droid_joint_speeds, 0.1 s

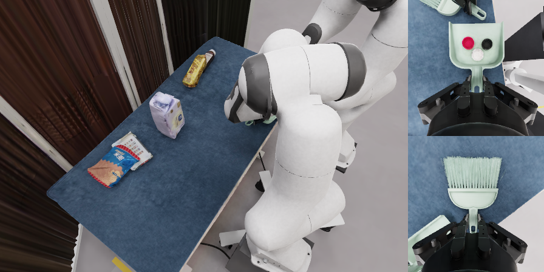R joints -33 2 10 -173 -3 175 -23, 275 -362 21, 0 0 -100, -67 -74 0, 20. L joints -30 17 -22 -143 -2 166 6, 291 -156 46, -2 -17 -99, -99 16 0, 25. Camera 75 522 936, 32 -45 -83, -81 -58 0

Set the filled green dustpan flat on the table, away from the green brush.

[0.00, 0.00, 0.00, 0.00, 0.00, 0.00, 0.00, 1.00, 0.47, -0.60, -0.33, -0.46, -0.65, -0.14, 0.67, 1.00]
